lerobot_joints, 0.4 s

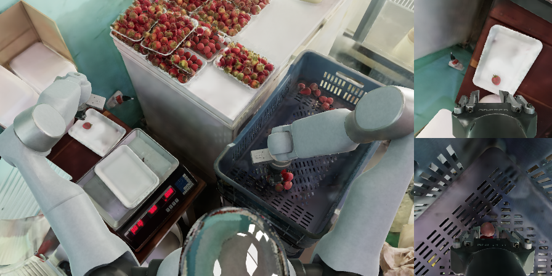R joints -123 -73 51 113 71 -23 -20, 366 -180 133, 0 0 -100, 99 13 0, 33. L joints 137 55 -41 -61 -36 -2 35, 639 513 153, 29 23 -93, -94 24 -23, 43. Camera -30 22 1277, 44 2 -90, 0 -100 -2
{"right_j1.pos": -122.7, "right_j2.pos": -73.0, "right_j3.pos": 50.9, "right_j4.pos": 112.9, "right_j5.pos": 70.7, "right_j6.pos": -23.3, "right_j7.pos": -20.1, "right_grip.pos": 32, "left_j1.pos": 137.0, "left_j2.pos": 55.1, "left_j3.pos": -41.3, "left_j4.pos": -61.2, "left_j5.pos": -36.0, "left_j6.pos": -1.6, "left_j7.pos": 34.7, "left_grip.pos": 42}

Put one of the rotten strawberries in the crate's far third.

{"right_j1.pos": -122.8, "right_j2.pos": -73.1, "right_j3.pos": 51.0, "right_j4.pos": 112.5, "right_j5.pos": 70.6, "right_j6.pos": -23.3, "right_j7.pos": -20.9, "right_grip.pos": 36, "left_j1.pos": 137.0, "left_j2.pos": 55.1, "left_j3.pos": -41.3, "left_j4.pos": -61.2, "left_j5.pos": -36.0, "left_j6.pos": -1.6, "left_j7.pos": 34.7, "left_grip.pos": 43}
